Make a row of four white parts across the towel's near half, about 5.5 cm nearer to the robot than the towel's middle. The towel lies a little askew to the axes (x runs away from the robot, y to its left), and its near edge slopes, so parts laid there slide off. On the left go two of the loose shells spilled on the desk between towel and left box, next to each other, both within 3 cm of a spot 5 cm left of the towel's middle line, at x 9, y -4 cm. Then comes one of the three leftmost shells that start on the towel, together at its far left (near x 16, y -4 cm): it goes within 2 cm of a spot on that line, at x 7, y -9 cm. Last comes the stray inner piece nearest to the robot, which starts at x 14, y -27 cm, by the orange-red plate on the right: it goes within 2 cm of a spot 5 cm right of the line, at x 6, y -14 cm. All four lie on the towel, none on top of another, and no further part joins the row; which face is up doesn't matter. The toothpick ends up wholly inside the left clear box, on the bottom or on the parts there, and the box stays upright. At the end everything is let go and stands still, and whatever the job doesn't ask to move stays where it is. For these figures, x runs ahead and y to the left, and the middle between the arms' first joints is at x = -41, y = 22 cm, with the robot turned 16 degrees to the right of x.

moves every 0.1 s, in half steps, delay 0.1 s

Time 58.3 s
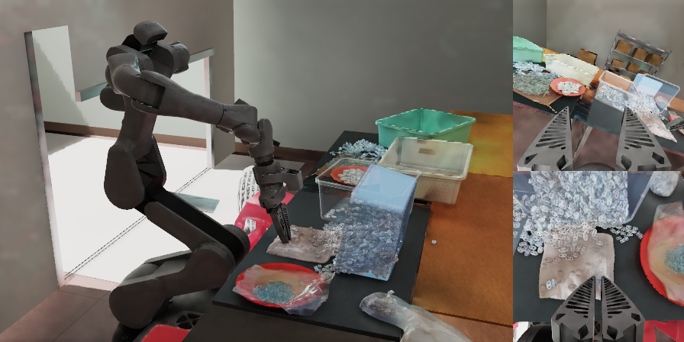C520 R523701640525596490463500407013e429592620 L521665768587535465476467409119e363624814

R513490506
R508492505
R501498504
R501498504
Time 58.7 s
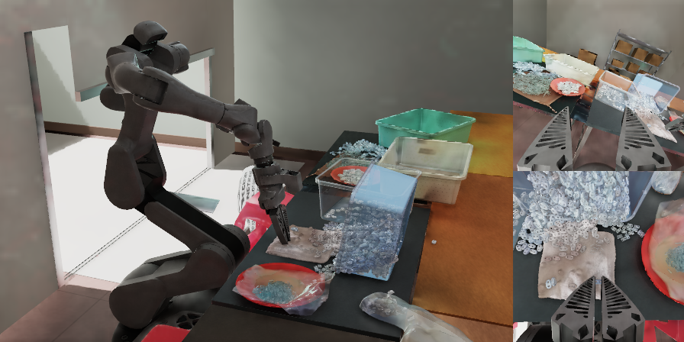C520 R524701640526596490464500407013e430590620 L521665768587535465476467409119e363624814

hold
hold
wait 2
R500500500500500500514
R500500500500500500507
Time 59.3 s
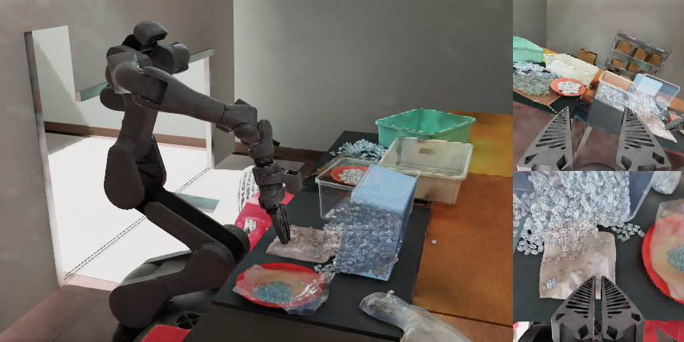C520 R524701641526596490463500407015e429590620 L521665768587535465476467409119e363624814

R495468504499494498500
R488434509499488496500
R470426516497476493500
R458432524496468489500e428468478
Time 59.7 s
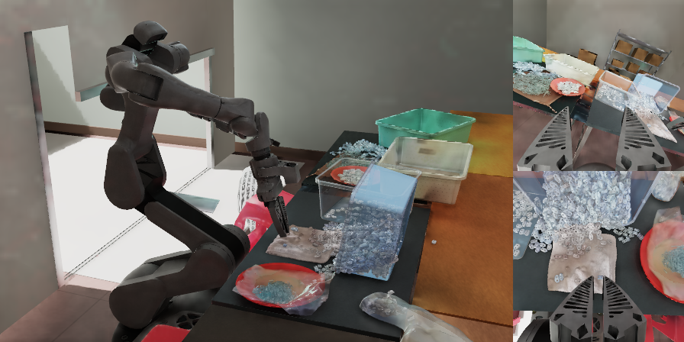C520 R522694643528595491469500405021e425587619 L521665768587535465476467409119e363624814

R447442530498466488500e418478479
R452438531497468486500
R470464516497482493500
R488488502
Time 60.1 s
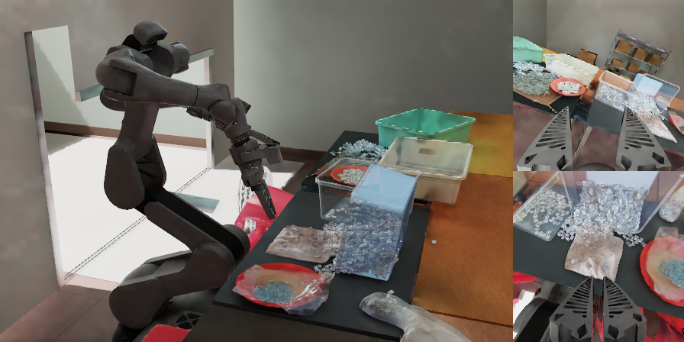C520 R513683649537593496490500401021e412584615 L521665768587535465476467409119e363624814

R498498494
R498500494
R499502496
hold
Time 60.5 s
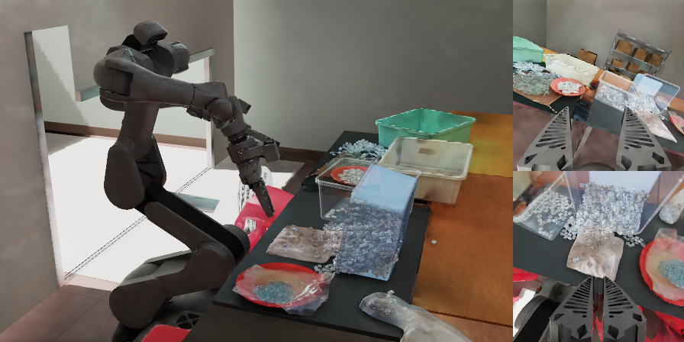C520 R512682649538593497491500400021e410584615 L521665768587535465476467409119e363624814

hold
hold
hold
hold
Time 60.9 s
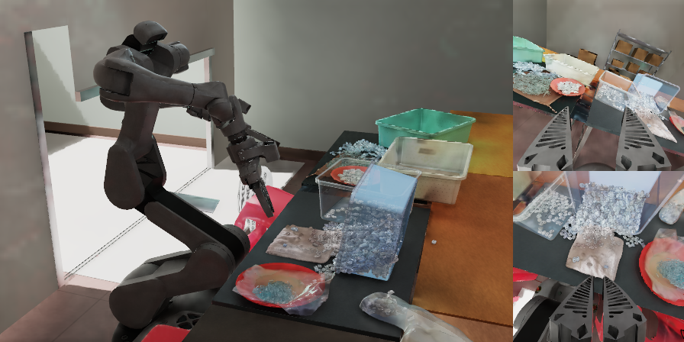C520 R512682649538593496491500400021e410584615 L521665768587535465476467409119e363624814

hold
hold
hold
hold
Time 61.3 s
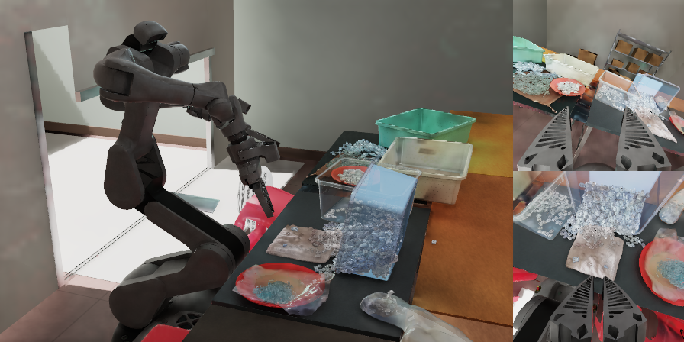C520 R512682649538593496491500400021e410584615 L521665768587535465476467409119e363624814

hold
hold
hold
hold
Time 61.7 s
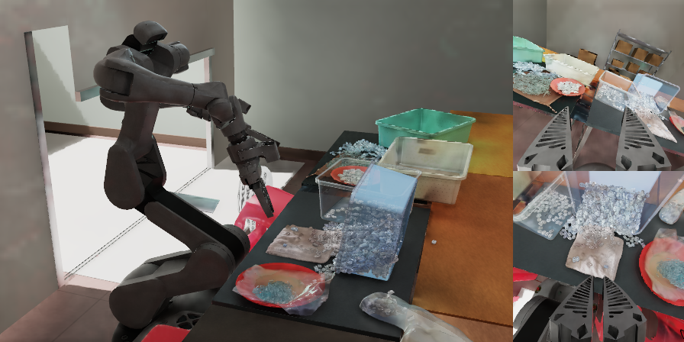C520 R512682649538593496491500400021e410584615 L521665768587535465476467409119e363624814

done
